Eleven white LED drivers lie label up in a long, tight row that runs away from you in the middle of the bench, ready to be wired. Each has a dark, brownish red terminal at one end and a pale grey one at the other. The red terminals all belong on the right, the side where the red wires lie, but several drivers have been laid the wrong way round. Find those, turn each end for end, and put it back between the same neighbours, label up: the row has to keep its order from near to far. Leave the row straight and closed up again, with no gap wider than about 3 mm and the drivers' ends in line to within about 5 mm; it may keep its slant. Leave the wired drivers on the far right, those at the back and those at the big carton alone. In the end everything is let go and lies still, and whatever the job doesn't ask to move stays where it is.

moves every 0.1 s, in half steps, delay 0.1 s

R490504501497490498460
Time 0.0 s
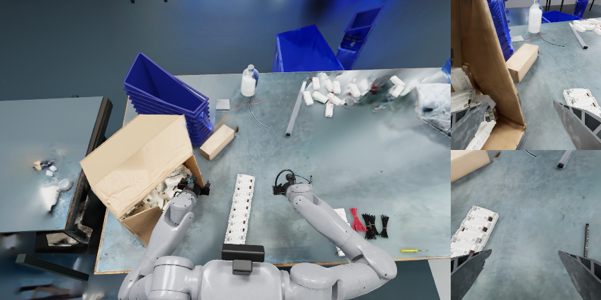C557 R566791385495583556599498512078e621744291 L469787393517556581598501479079e421774276

R481508501494482494460
R463512504491468492460
R449516505485454489460e490478550
R439518509483446485467e498422580
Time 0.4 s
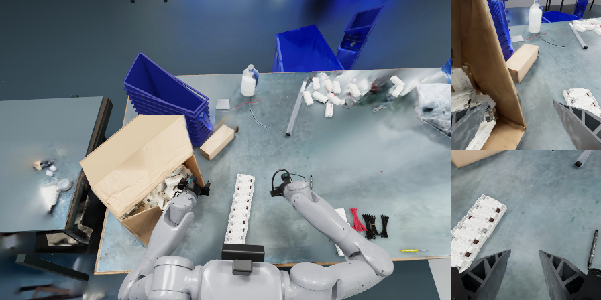C557 R560794385489587549595495530024e620743295 L469787393517556581598501479079e421774276

R441512514485440482485
R447508520484436479500
R444508521484434479500e446382609
R440506523485432478500e424404604
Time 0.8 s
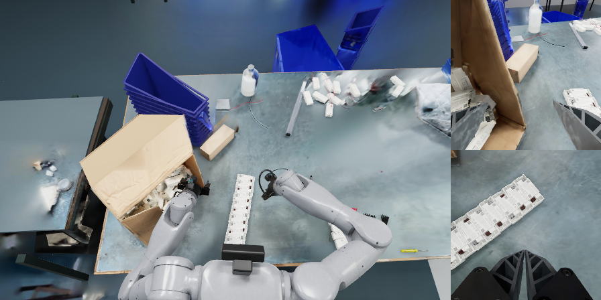C557 R547800384480594529573494568000e615726313 L469787393517556581598501479079e421774276

R437508521485434478500
R438512515485442482500
R442512512486448485500
R457510510491460488500e409452549
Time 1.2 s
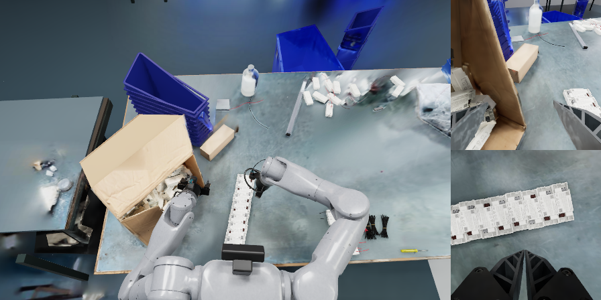C557 R535803386484598508536498593000e599712330 L469787393517556581598501479079e421774276

R467506509494472490500e427462534
R487502506498486492500
R495498504
hold
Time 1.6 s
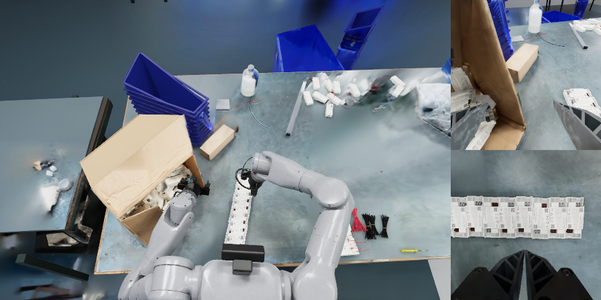C557 R530805387488599502520500598000e587707336 L469787393517556581598501479079e421774276

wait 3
R485510510
R469522517502500497500
R445544526501500494500
R431556531500500493500
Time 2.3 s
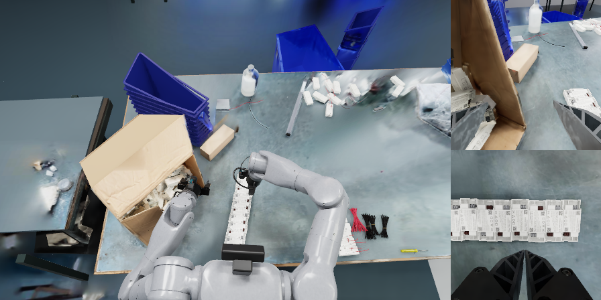C557 R527807390491600504520498598000e581709338 L469787393517556581598501479079e421774276

R424574532500498493500
R424588532501498491500
R435586525501498491500e375572499
R442574517501498494500
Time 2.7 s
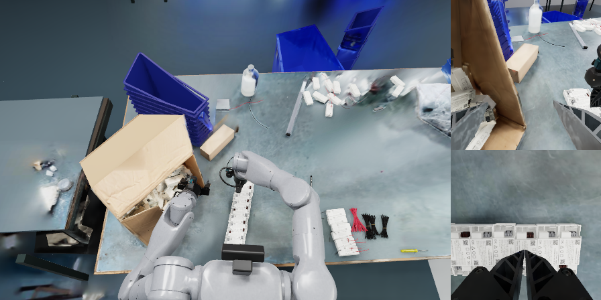C557 R514821398496600504520497598000e562720342 L469787393517556581598501479079e421774276

R459554511504498498500
R468544502505498503500
R489536498505500503500
R502532497
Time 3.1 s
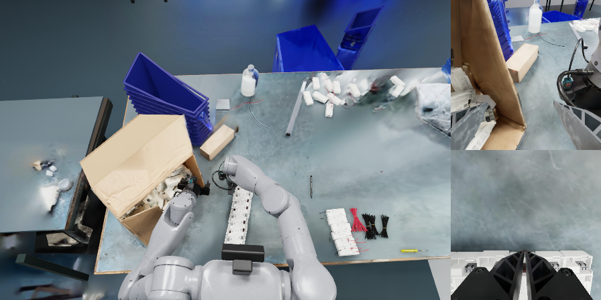C557 R507831401497600507519493598000e549730340 L469787393517556581598501479079e421774276

R516520493
R527510493495500497500
R532502493492500498500
R529500498497502498500
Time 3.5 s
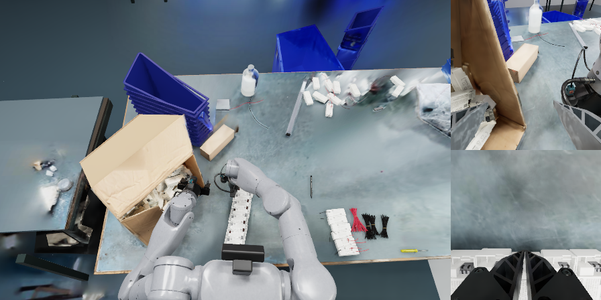C557 R510835399498600505519495598000e550732340 L469787393517556581598501479079e421774276

R523500500497502498500
R519498499
R509486501497500498500
R502476501
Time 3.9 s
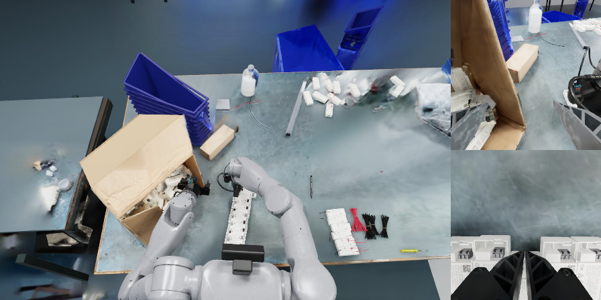C557 R514834398499600502519498598000e552731340 L469787393517556581598501479079e421774276

R507470504498500499500
R512472500
R512484500
R505492503
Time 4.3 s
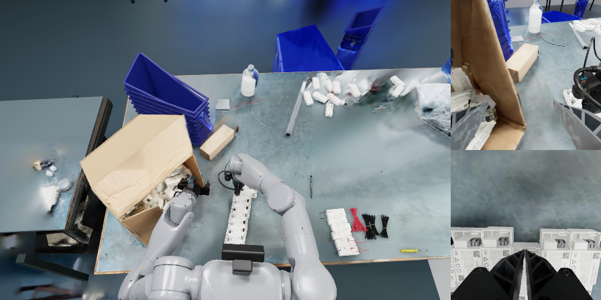C557 R516829398500600501519499598000e553727341 L469787393517556581598501479079e421774276

hold
hold
hold
R523496497497500494540
R547494490496500486540
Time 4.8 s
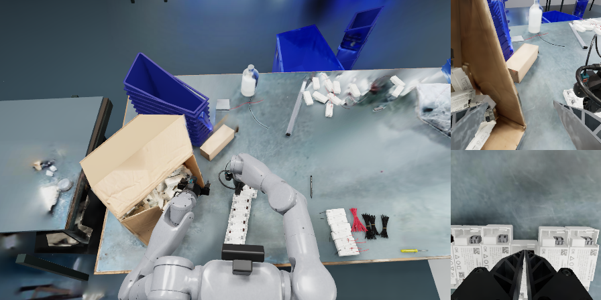C557 R517829398501600500519500598005e554726341 L469787393517556581598501479079e421774276

R571496490498500480540
R577498487497500477537
R572502488495500476524
R560506489496500479510
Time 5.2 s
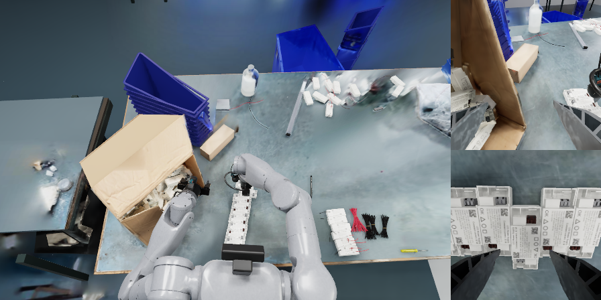C557 R530828395514599497519500598062e557724342 L469787393517556581598501479079e421774276

R538516494498500487500
R522526494498500492500
R510532494
R501532494
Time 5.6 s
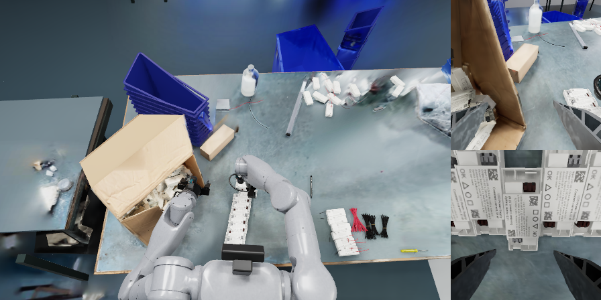C557 R538831395523597496520500598067e556726341 L469787393517556581598501479079e421774276

R499526497
R499520497
R498512496
R498506496
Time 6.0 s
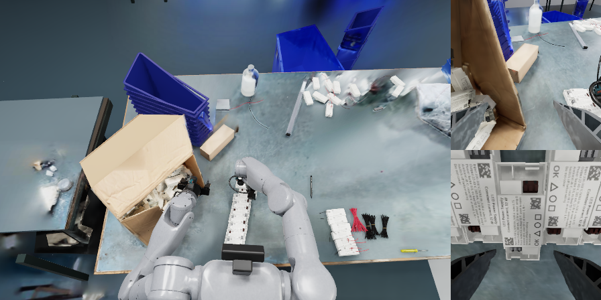C557 R538835394523597495520500598067e554729341 L469787393517556581598501479079e421774276

hold
hold
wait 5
R500500500500500500460
R498500499500498500460
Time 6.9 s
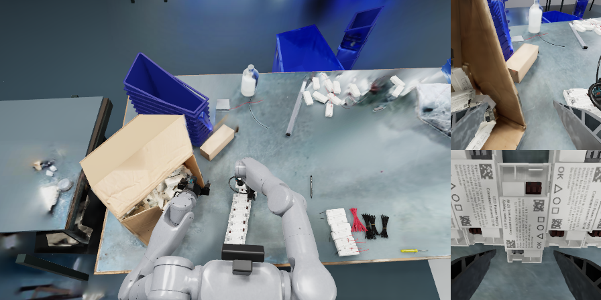C557 R537836394523597495520500598060e554730341 L469787393517556581598501479079e421774276

R498500499500498500470
R500500500500500500487
R497496494500500500487
R496494486500500500487
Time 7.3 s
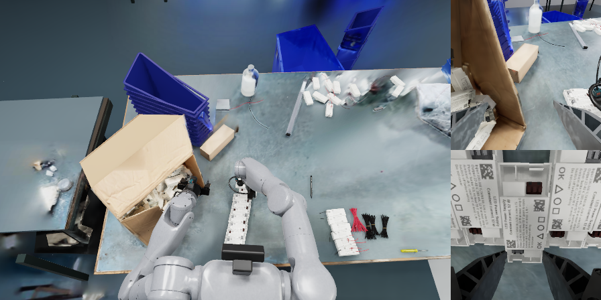C557 R537836394524597496519500598037e554729341 L469787393517556581598501479079e421774276

R496490486
R500486493
R500474500
R501464503
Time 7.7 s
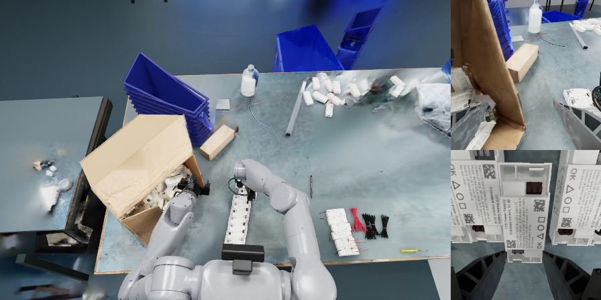C557 R537834392524597495519500598037e556726341 L469787393517556581598501479079e421774276

R497462505500496500490
R497466505500490500490
R490476506502468501490
R487482506502452501490e490458501
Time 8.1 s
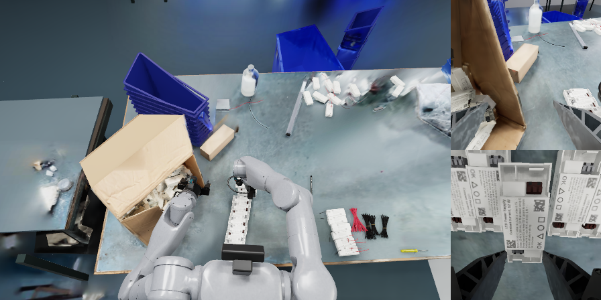C557 R536828392524597497511500599037e557721342 L469787393517556581598501479079e421774276

R480488507500430500490e483458502
R472490512501412498490
R464494509501404498490
R465494508501400498490
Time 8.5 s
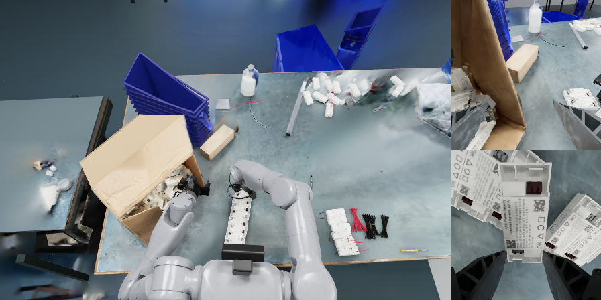C557 R531827394521597510457500590037e555713342 L469787393517556581598501479079e421774276

R465494508500398500490
R465496508500400500490
R468496507501402498490
R466496506500400500490
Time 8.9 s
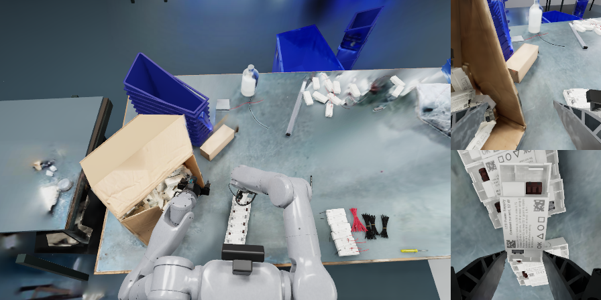C557 R523827396508597522407500536037e552707342 L469787393517556581598501479079e421774276

R466496506500400500490
R469496505501402498490
R467496504501402498490
R467496509500402500490e495510501
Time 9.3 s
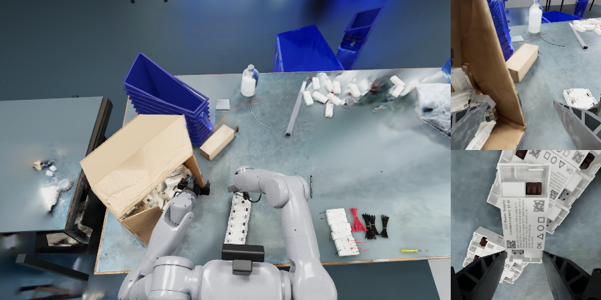C557 R516827397491597522408500462037e549705341 L469787393517556581598501479079e421774276

R469496510500406500490e495520501
R470500508500410500490
R475504507500424500490
R476508505500436500490
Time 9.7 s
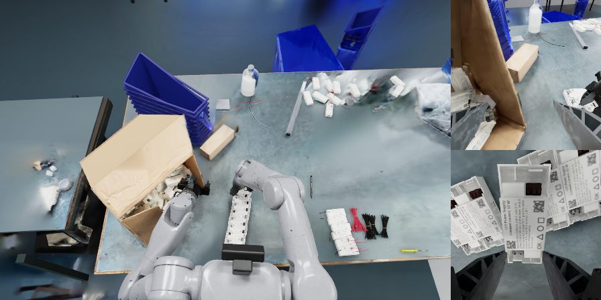C557 R510826398479597511453500412037e546708341 L469787393517556581598501479079e421774276

R485512503500458500490
R489512503500476500490
R493508500500488500490
R496502500e510508503
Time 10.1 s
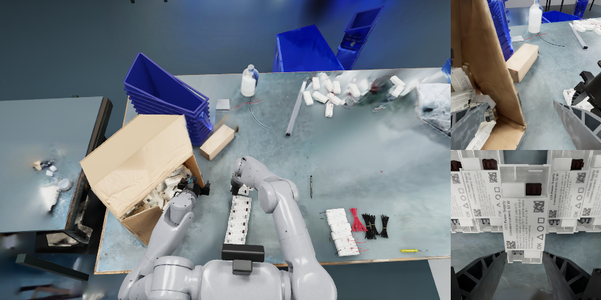C557 R507828399477597505479500402037e543713341 L469787393517556581598501479079e421774276

Re512502503
hold
hold
hold
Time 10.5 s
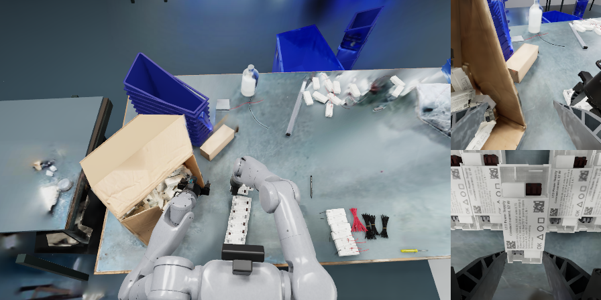C557 R506828399477597505481500402037e544714341 L469787393517556581598501479079e421774276

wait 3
R500506500
R500510500
R501508503
R501508503
R501508503
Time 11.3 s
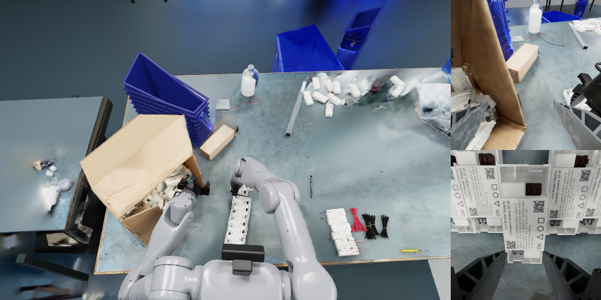C557 R506829399476597505480500402037e545716341 L469787393517556581598501479079e421774276

R500510500
R500508500e512512503
R500508500e512512503
R498508503
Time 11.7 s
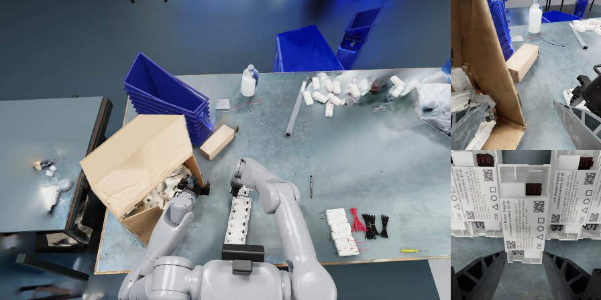C557 R507831399477597505481500402037e545718341 L469787393517556581598501479079e421774276

R501508503
R499508502
R499508502
R500510500
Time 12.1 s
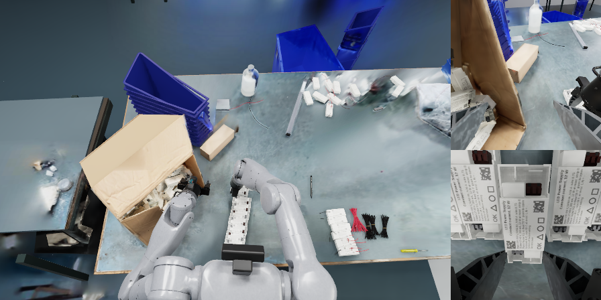C557 R507833399476597505480500402037e546720341 L469787393517556581598501479079e421774276

R498510499
R498508499
R498508499
R497508501e509514501
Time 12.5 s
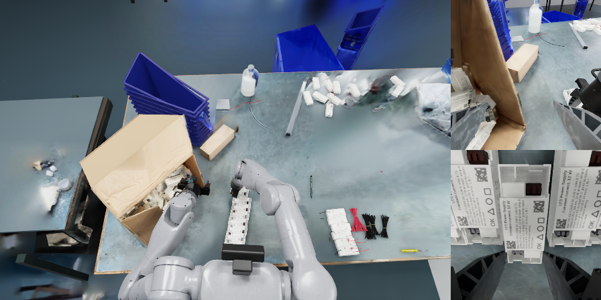C557 R507835399477597505480500402037e546722341 L469787393517556581598501479079e421774276

R497506501e509512501
R496500500
R500500500
hold
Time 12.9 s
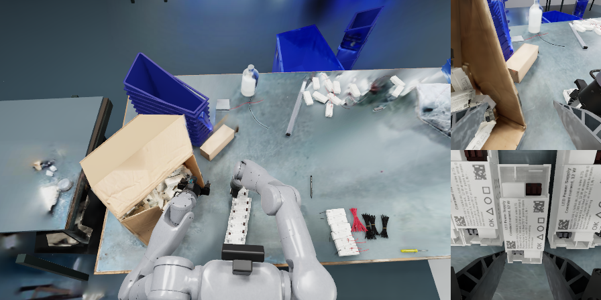C557 R507836399477597505480500402037e547723341 L469787393517556581598501479079e421774276

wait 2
R497500501500500500514
R495500501500500500509
R483498502500500500505
R470496503
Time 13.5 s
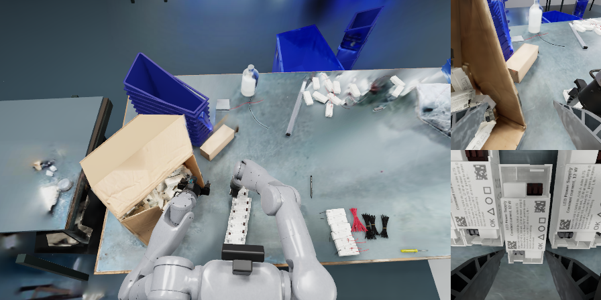C557 R506836400477597505480500402047e547724341 L469787393517556581598501479079e421774276

R464494498
R465492493
R475494479
R484496468
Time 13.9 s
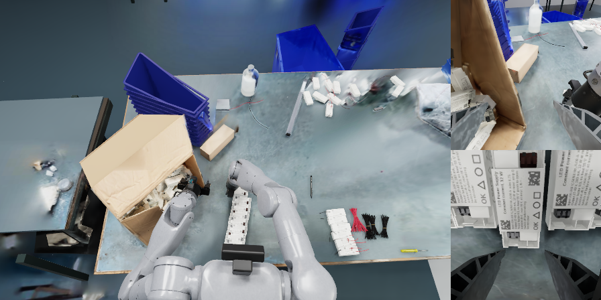C557 R501835399477597505480500402046e544724340 L469787393517556581598501479079e421774276

R505496471
R522494483e534476508
R532494493e537482508
R534496494
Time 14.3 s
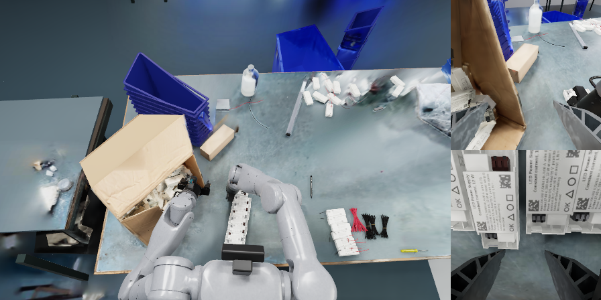C557 R502835393477597505481500402046e547719341 L469787393517556581598501479079e421774276

R529496498
R519496499
R511498502
R505498503
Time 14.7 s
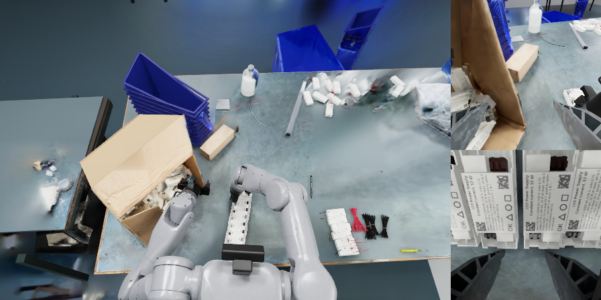C557 R506835392476597505480500402046e551717342 L469787393517556581598501479079e421774276

R497490505
R490482506
R491470504
R496460500
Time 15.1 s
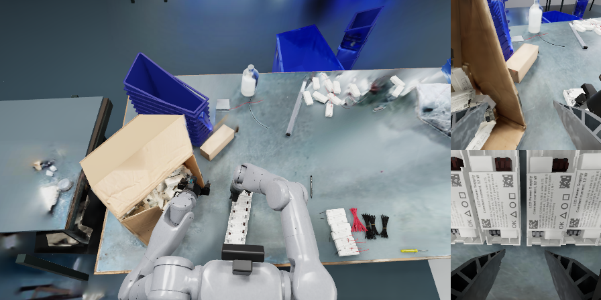C557 R506833393477597505480500402046e551716342 L469787393517556581598501479079e421774276

R502472501
R502486504
hold
hold
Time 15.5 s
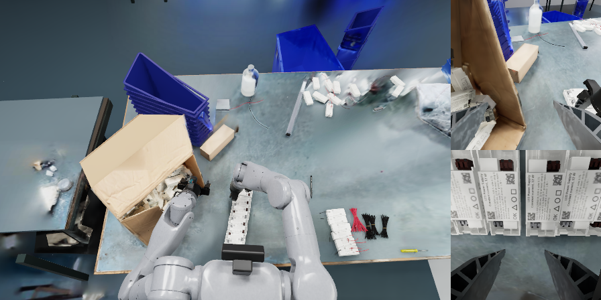C557 R506829393477597505480500402046e552712342 L469787393517556581598501479079e421774276

hold
R516496481500500496460
R532494461499500490460
R555492433496500484469
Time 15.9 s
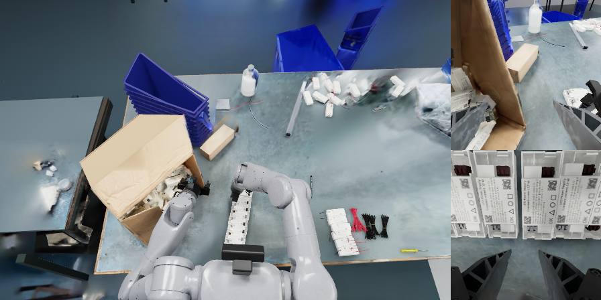C557 R508829390479598505480501402021e553709342 L469787393517556581598501479079e421774276

R572490419495500481489
R579494412495498481500
R579498412496500479500
R566502423497500482500
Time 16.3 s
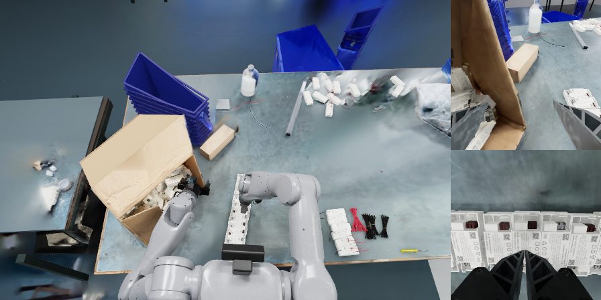C557 R522828374492600502481500402000e557700341 L469787393517556581598501479079e421774276

R552502438496498486500
R538514467498500492500
R525526489
R509530496
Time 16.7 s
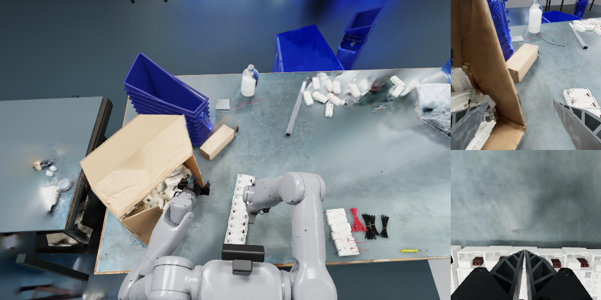C557 R531830364500600500481500402000e559696340 L469787393517556581598501479079e421774276

R500530500
R485520503
R474512506
R464504507
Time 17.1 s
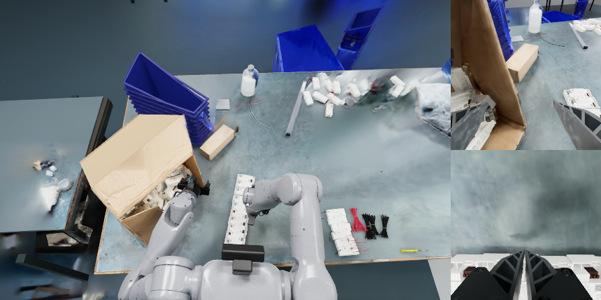C557 R530834364500600500480500402000e558700341 L469787393517556581598501479079e421774276

R463502504
R471500502
R480500502
R491488499
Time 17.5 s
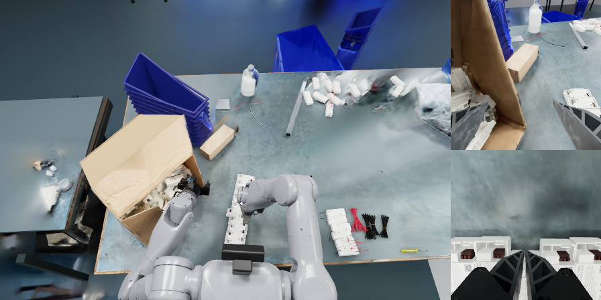C557 R524834365500600500480501402000e555702341 L469787393517556581598501479079e421774276

R497478498
R493472500
R486472504
R489482503
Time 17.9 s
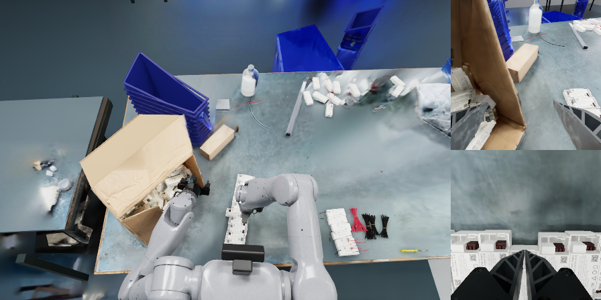C557 R523830365500600500480500402000e555699341 L469787393517556581598501479079e421774276

R495494501
hold
hold
R476498502500498500540
R452494507500498500540
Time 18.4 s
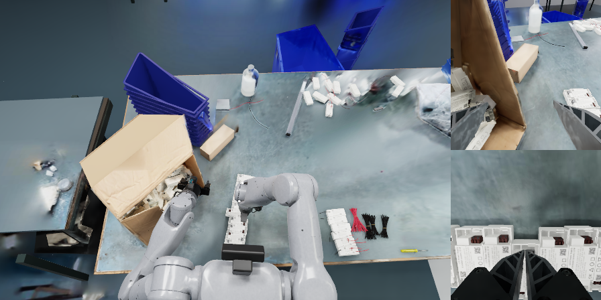C557 R522829366500600500480501402005e554698340 L469787393517556581598501479079e421774276

R429496510499500502540
R423500513499500502537
R428506512500498500524
R437510509500498500510
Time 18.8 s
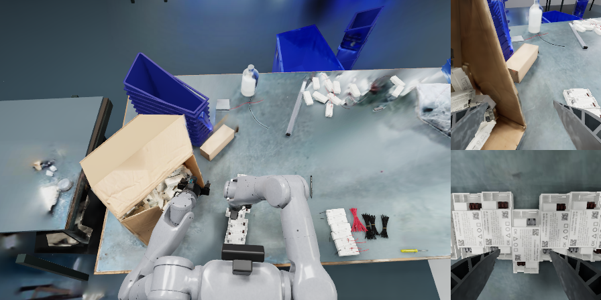C557 R509828368500600500480500402062e547701340 L469787393517556581598501479079e421774276

R456520504e486540504
R471528502e499544506
R485532498
R496530500
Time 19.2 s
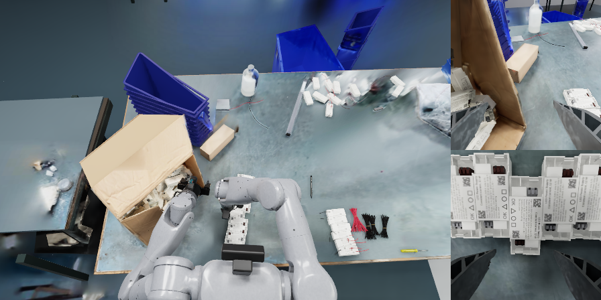C557 R501831369500600500481500402068e543708340 L469787393517556581598501479079e421774276

R498524499
R501520498
R500510500e510516503
R502504501e512510503
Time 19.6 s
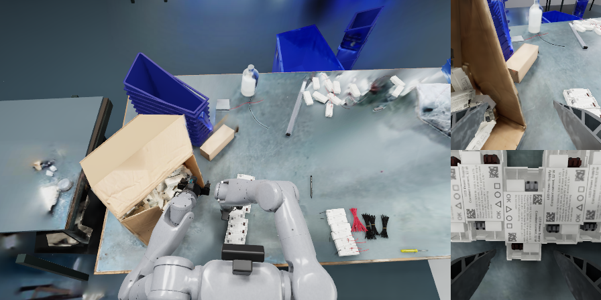C557 R501835369500600500481500402068e543712341 L469787393517556581598501479079e421774276

hold
hold
hold
hold
R502500501500500500460
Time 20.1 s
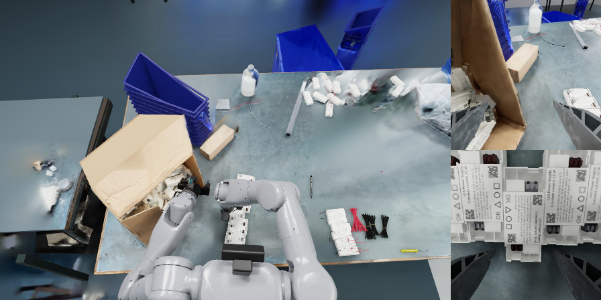C557 R501836369500600500481500402068e544713341 L469787393517556581598501479079e421774276

R503500502500500500460
R502500501500500500470
R502500501500500500487
R502498508500500500487
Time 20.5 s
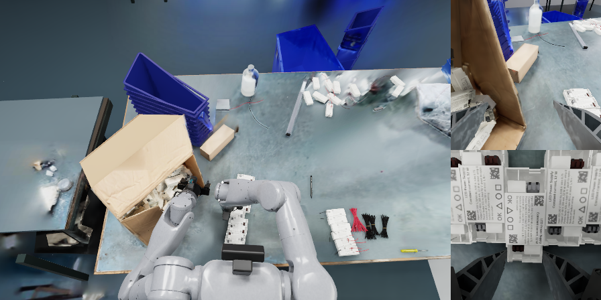C557 R501836369500600500481500402037e545713341 L469787393517556581598501479079e421774276

R503494518500500500487
R505490519
R505488512e512498503
R501476505e515486502
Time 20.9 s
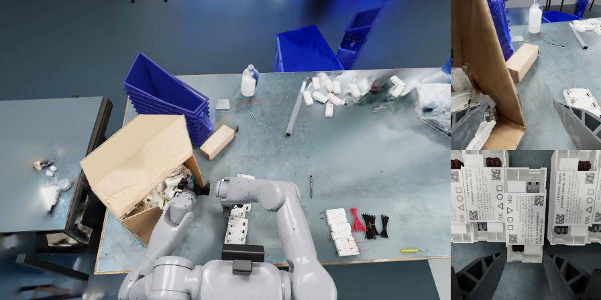C557 R502834372500600500481500402037e545713341 L469787393517556581598501479079e421774276

R499468497
R501466498502506501490
R503468502502510501490
R510476499500530500490
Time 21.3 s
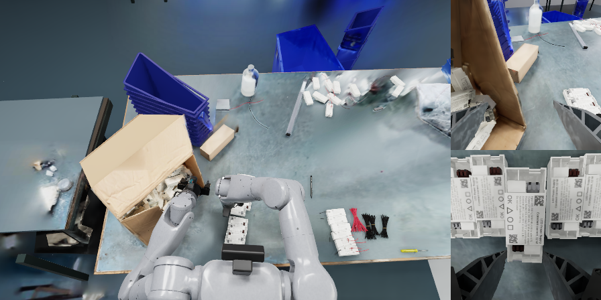C557 R502829372500600500478500402037e548709341 L469787393517556581598501479079e421774276

R517482498500550500490
R525492493499570502490
R531498490499588502490e527492502
R536502486497596501490e521488500
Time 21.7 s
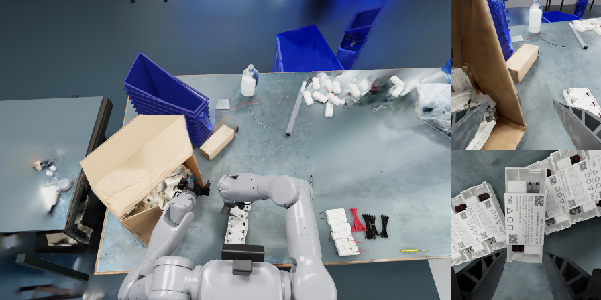C557 R505826371499600500439500420037e554708342 L469787393517556581598501479079e421774276

R542498495499600497490
R542498495499602497490
R541498494501600498490
R536498491500600500490
